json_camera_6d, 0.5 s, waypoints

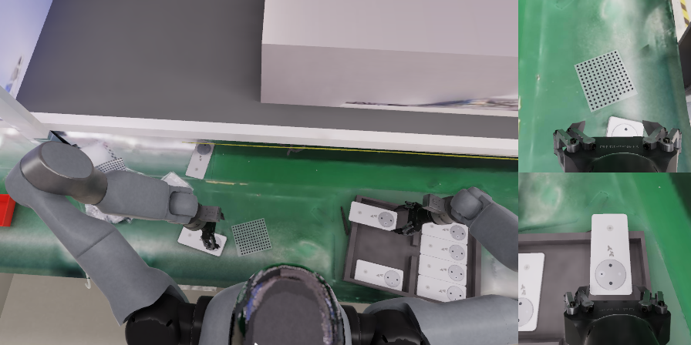R 461 167 1235, -39 25 89, 26 -89 37, 71. L -125 205 1210, 31 39 87, -11 92 -38, 93. Camera 1279, 1 -38 -92
{"right": {"position": [0.461, 0.167, 1.235], "rotation": [-0.880, -0.378, -0.287, 0.264, -0.893, 0.366], "gripper": 0.071}, "left": {"position": [-0.125, 0.205, 1.210], "rotation": [0.946, -0.020, -0.324, -0.110, 0.919, -0.380], "gripper": 0.093}}

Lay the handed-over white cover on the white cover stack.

{"right": {"position": [0.262, 0.176, 1.227], "rotation": [-0.907, -0.074, -0.414, -0.096, -0.922, 0.375], "gripper": 0.056}, "left": {"position": [0.013, 0.208, 1.192], "rotation": [0.942, -0.233, -0.242, 0.131, 0.918, -0.375], "gripper": 0.094}}
